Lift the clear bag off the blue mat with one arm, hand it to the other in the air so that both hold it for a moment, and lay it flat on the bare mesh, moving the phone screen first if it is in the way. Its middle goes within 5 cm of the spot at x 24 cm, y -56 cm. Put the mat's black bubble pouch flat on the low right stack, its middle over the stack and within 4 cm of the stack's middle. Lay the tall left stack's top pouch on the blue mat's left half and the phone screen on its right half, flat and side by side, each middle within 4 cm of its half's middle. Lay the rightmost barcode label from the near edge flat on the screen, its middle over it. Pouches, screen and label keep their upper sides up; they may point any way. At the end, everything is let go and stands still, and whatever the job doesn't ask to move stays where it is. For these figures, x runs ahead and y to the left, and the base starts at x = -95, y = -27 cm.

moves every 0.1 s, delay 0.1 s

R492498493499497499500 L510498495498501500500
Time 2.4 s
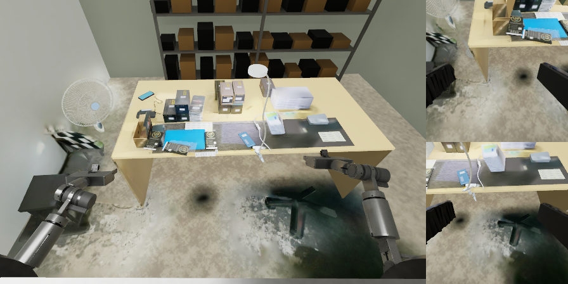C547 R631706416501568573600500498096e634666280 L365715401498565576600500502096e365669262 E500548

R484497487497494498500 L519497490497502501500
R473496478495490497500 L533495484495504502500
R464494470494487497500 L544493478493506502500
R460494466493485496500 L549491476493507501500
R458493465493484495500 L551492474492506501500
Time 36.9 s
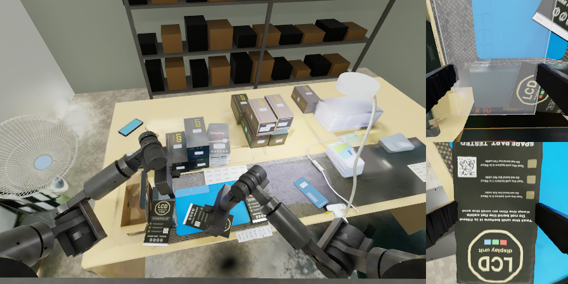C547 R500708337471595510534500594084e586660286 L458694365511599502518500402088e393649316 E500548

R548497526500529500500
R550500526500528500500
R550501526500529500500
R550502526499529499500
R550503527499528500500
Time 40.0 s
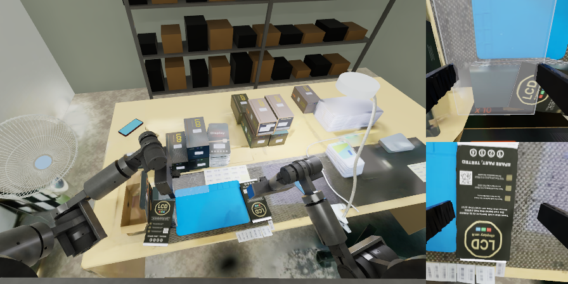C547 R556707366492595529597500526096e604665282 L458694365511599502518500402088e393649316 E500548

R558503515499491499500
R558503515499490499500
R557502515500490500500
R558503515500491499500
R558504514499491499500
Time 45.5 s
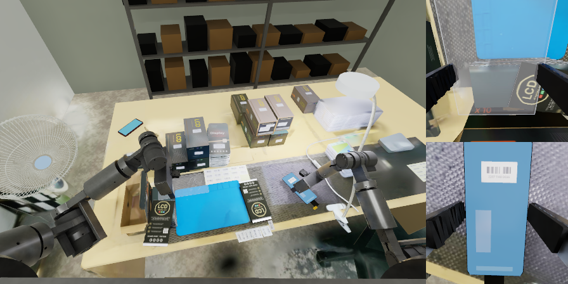C547 R600712377486596523585500552071e637664289 L457694365511599502518500402089e393649316 E500548

R439488495499498504500 L500500500500500500490
R434486497499499504500
R436491495499499504500 L500501500500500500504
R438495493500498504500
R440499489499498504500 L500500500500500500490
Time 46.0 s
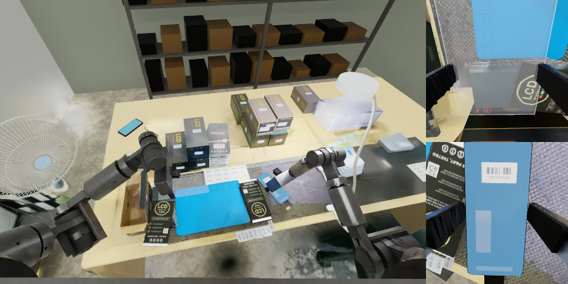C547 R567707374479595521584507554071e617664292 L457694365511599502518500402089e393649316 E500548

R441501488499499504500
R442503487499499503500 L500500500500500500504
R442504485499498504500
R443504485499498504500 L500501500500500500490
R444505485499499503500
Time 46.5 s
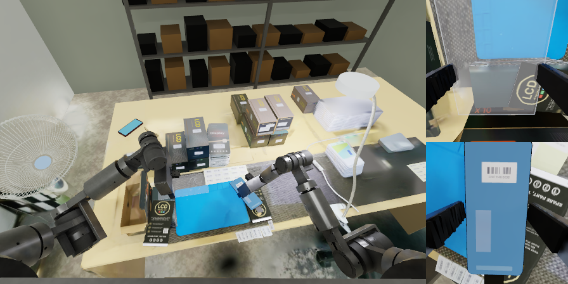C547 R535708367472594519582513556071e599662290 L457694365511599502518500402089e393649316 E500548

R457507489499499503500 L500500500500500500504
R471510492
R484514496 L500501500500500500490
R492518498
R496514499 L500500500500500500504
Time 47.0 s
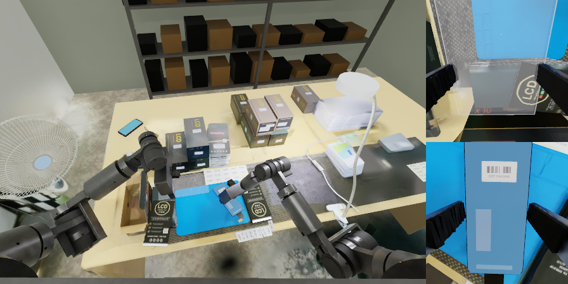C547 R517714363469593518581517557071e590660288 L457694365511599502518500402089e393649316 E500548

R498508499
R499503500 L500500500500500500490
hold
R500501500500500500515 L500501500500500500504
R500501500500500500515
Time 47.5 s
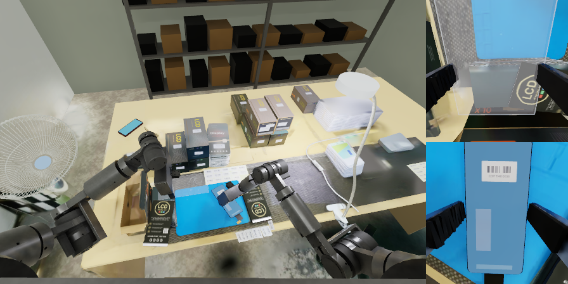C547 R516717363469593517581517557077e590660288 L457694365511599502518500402089e393649316 E500548

L500500500500500500490
hold
L500501500500500500504
hold
L500500500500500500490
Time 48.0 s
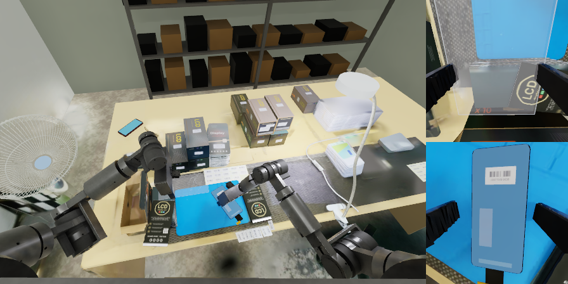C547 R516717363469593517581517557086e590660288 L457694365511599502518500402089e393649316 E500548

hold
L500501500500500500504
hold
R500490500500500500510 L500500500500500500490
R500479500500500500510
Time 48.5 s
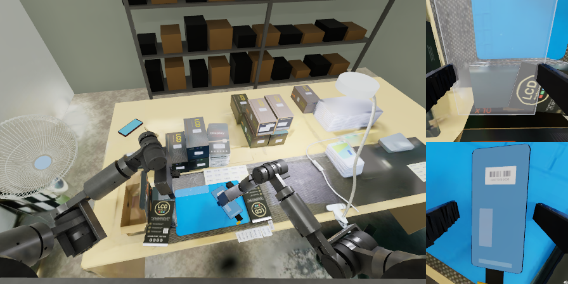C547 R516716363469593517581517557090e590660288 L457694365511599502518500402089e393649316 E500548

R501471497502492501500 L500500500500500500504
R503467494503483501500
R505468493504477500500 L506500493500500500490
R505469492506472501500 L512499486
R506470491506471501500 L521497477500500500504
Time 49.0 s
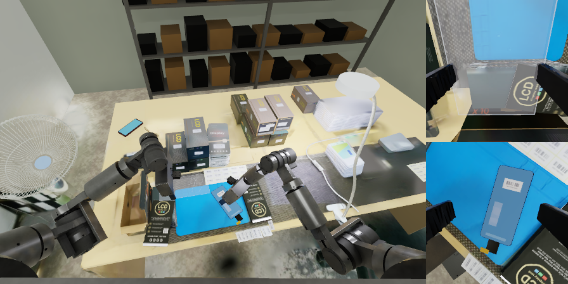C547 R517699359463592511560514579096e593659293 L459693363511599502518500402089e395649315 E500548

R507471491506471501500 L528496470
R505473491506471501500 L536496470500501500490
R503475490506472501500 L543496473
R496485488505474501500 L541496478500501499504
R490495487505475501500 L538497482
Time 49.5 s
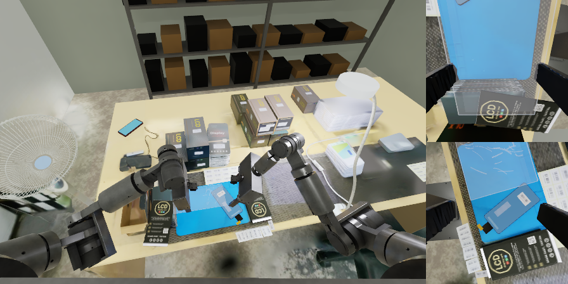C547 R520685353458591500511506599096e598657303 L475691349510599502518500402089e406650310 E500548

R490499490504482500500 L527498488500500500490
R493502494502490500500 L516498492
R496502497501495500500 L508499496500500500504
L502500500
L500501500500500500490
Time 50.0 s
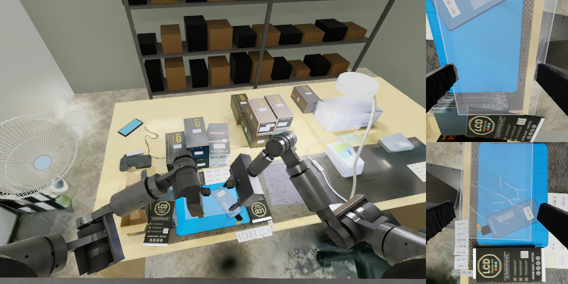C547 R516684349459591493482500598096e598655307 L488690344511599502517500401089e415647308 E500548

hold
L500500500500500500504
hold
L500501500500500500490
R499507499499501500500
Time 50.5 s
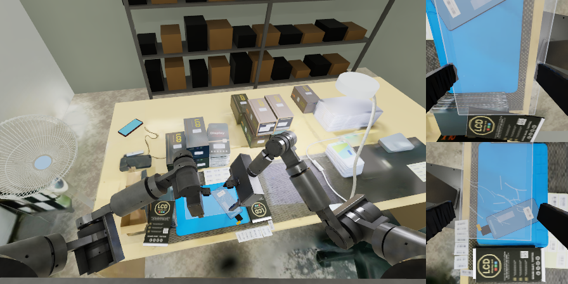C547 R516684349459591493482500598096e598655307 L488690344511599502517500401089e415647308 E500548

R498514498 L500500500500500500504
R498515498
R498513498 L500501500500500500490
R499507499
L500500500500500500504
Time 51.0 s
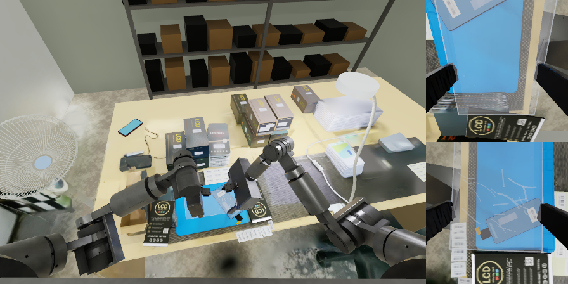C547 R514690348458591493483500599096e598657305 L488690344511599502517500401089e415647308 E500548

R500500500500500500488
R500500500500500500488 L500500500500500500490
R500500500500500500493
R500500500500500500494
R500501500500500500494
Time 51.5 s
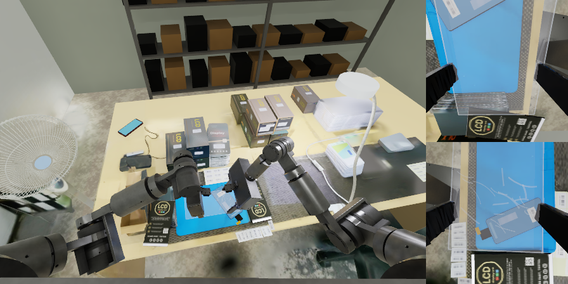C547 R514690348459591492483500599091e598657304 L488690343511599502517500401090e415647308 E500548

R500501500500500500504
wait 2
L500501500500500500504
hold
L500501500500500500490
L500501500500500500514
L500500500500500500507
hold
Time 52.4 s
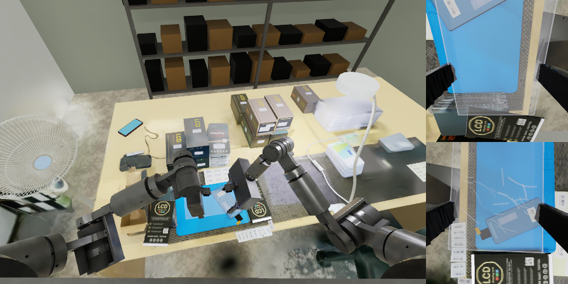C547 R514690348459591493483500599091e598657304 L488690344511599502517500401095e415647308 E500548

hold
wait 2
L500491500
L499481500
R510502503500505500500 L492486489501490500500
R520503507500509500500 L484493479502481499500
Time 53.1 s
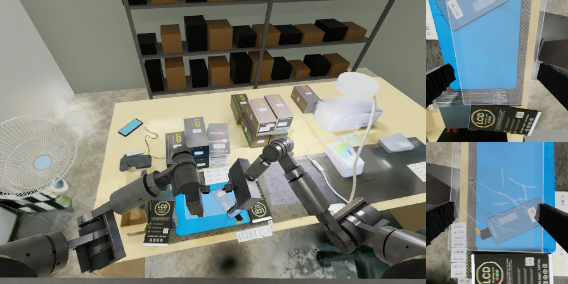C547 R515690348458591493485500599091e600657304 L487685343511599503520501402096e415647307 E500548

R536507512500516500500 L478503470503476498500e483524471
R549509516500522500500 L474510465504472499500e479526463
R558511518500524500500 L472512464504472499500
R562512520500527500500 L473512463503472498500
R563513519500528500500 L473513463503471499500
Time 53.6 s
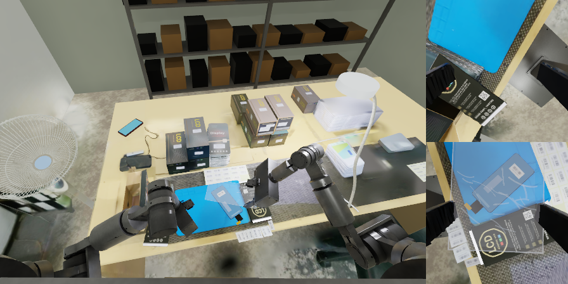C547 R539694357458590509523500597090e615663295 L474687326509598516566506425096e408659288 E500548

R564513518500527500500 L472512463504471499500
R563514516500526499500 L470513469504472499500
R561514514499526499500 L468514476503472499500
R558515511499525500500 L467514489503474499500
R556515509500524500500 L467515500503476499500
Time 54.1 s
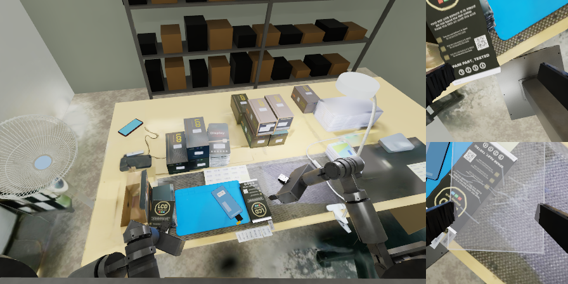C547 R573701366469591529569500573090e631667281 L457694311499597526596508473096e399666263 E500548

R556516506500524500500 L475512503502482499500
R556517505500524500500 L484508502501489499500
R554517504500523500500 L493503501500495500500
R552516504500522500500 L498501500e503500493
R538516501499515500500 Le503500493
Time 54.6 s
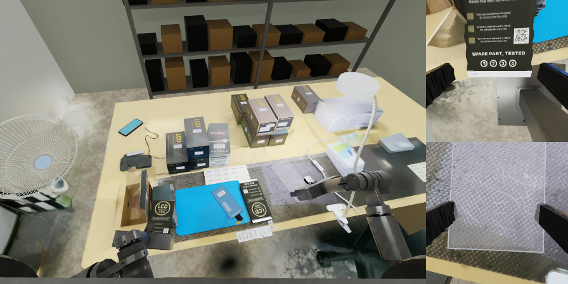C547 R604710370485590540594500534089e638668268 L447698312494596528600507497096e394667256 E500548

R524516499499508500500
R516517499500504499500
R510518498
R506513498
R503507498
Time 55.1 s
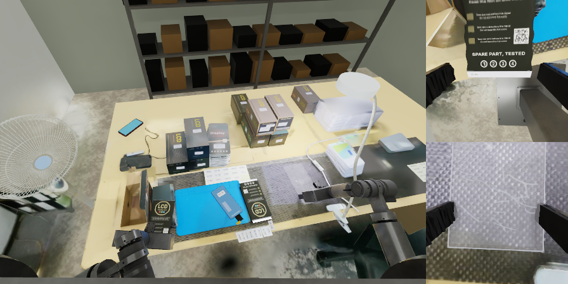C547 R614718370490591541597500523089e641667263 L447698312494596527600507497096e394667255 E500548

R501503499
hold
R501500500500500500514
R501500500500500500507
hold
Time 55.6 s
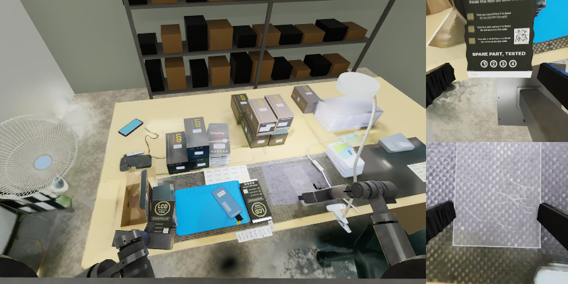C547 R615719370490591541597500523095e641667262 L447698312494596527600507497096e394667255 E500548

hold
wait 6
R500491499 L501507500
R500480497 L502514500500499500500
R491476491498500500500 L500514500
R483476485496501500500 L499512500
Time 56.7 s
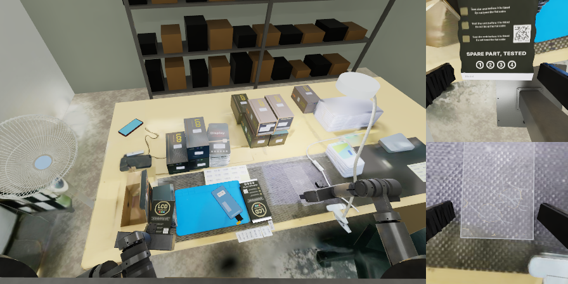C547 R614714368491591540597500523096e640667263 L448702313494596527600507498096e393667254 E500548

R468485478493501499500 L499508500
R455495471491501498500 L499505499
R451496470490501498500 L499503499
R452497469490501498500
R452498471490501498500 L500500500500500500480
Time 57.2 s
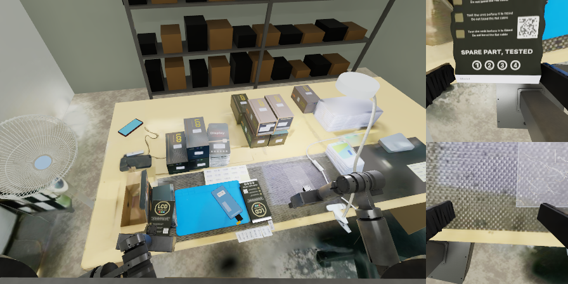C547 R595708353495597524598500521096e626669267 L447705312493596527600507498096e392667253 E500548

R451499471489500498500 L500500500500500500480e502500494
R451506475490500499460 L500501500500500500494e502500494
R452514478490501499460 L500501500500500500495
R462518484492501498460 L501496501
R471519490494501499470 L502492500
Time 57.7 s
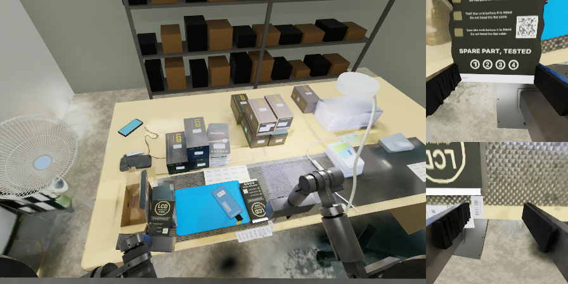C547 R570712338499600504598500519050e607668270 L447704312493596527600507498080e392667253 E500548

R484519495496500500491 L506488501500500500507
R495518499 L509485502
R499512499 L508487502
R500507499 L506491501
R500504500 L503496501
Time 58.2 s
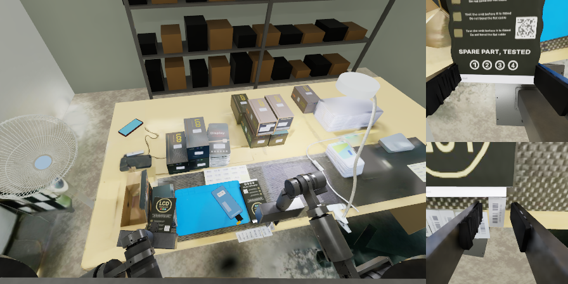C547 R564721337500600500598500519032e602667270 L451698313493596527600508498080e398666255 E500548

hold
R500500500 B500500500
hold
hold
hold
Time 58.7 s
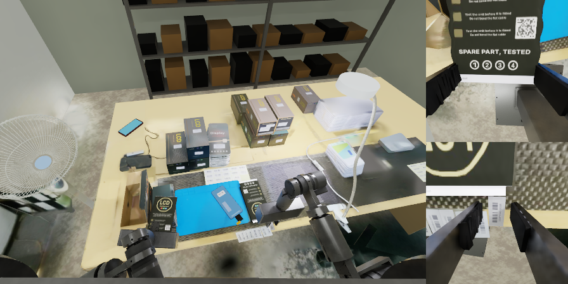C547 R564720336500600500598500519032e602667270 L451697313493596527600507498080e399666255 E500548

hold
R500501500 L500500500500500500504
R500502500
R500502500
R500502500
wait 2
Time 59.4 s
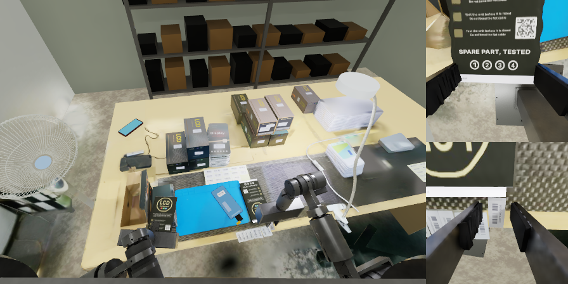C547 R564721337500600500598500519032e602667270 L451697313493596527600508498079e399666255 E500548

hold
hold
hold
R500501500
hold
hold
hold
hold
R500501500
R500502500
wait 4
R500500501 L510500504500499499500
R500499502 L521500508500498499500
R500500502500499500489 L536500513500497499500
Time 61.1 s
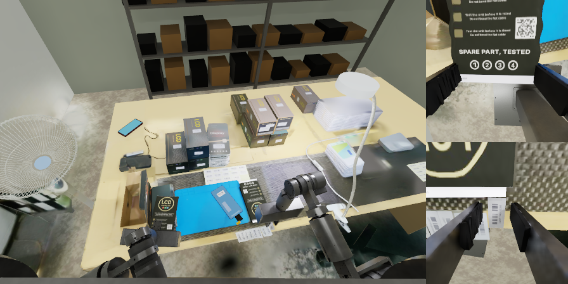C547 R564721337500600500598500519032e602667270 L454697314494596527600507499079e402665256 E500548

R500500501500499500489 L547500518500496498500
R500500500500500500492 L550501520501495497500e532488527
R500501500500500500494 L551503521501495497500e530487531
L538516524501495497500
L525528525501495497500
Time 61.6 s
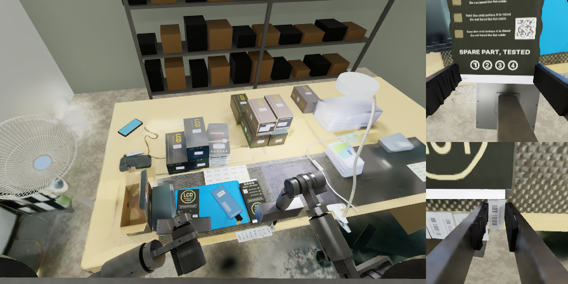C547 R564721337500600500598500519019e602667270 L477698323495596527600503506079e417659267 E500548

R500501500500500500494 L511533520500496498500
R500501500500500500494 L503535516500496499500e490502520
R500500500500500500495 L500529509e488503519
R500500500500500500505 L498521505
R500496500 L499514502
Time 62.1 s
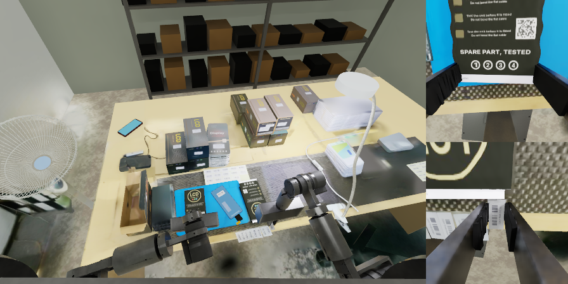C547 R564721337500600500598500519018e602667271 L484716333497596528599499514079e416659276 E500548

R500492500 L499508500
R499487500 L499504500e494501510
R499484500 Le493501513
R500487501 L499500502500500500518
R500490501 L500501500500500500518
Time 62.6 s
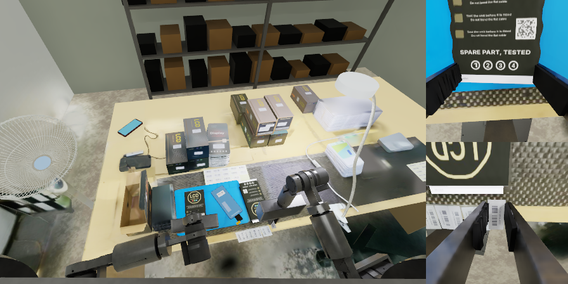C547 R564715337500600500598500519018e601667272 L484719333497596528599499514085e414659279 E500548

R500495501 L500501500500500500505
Le498500505
hold
hold
hold
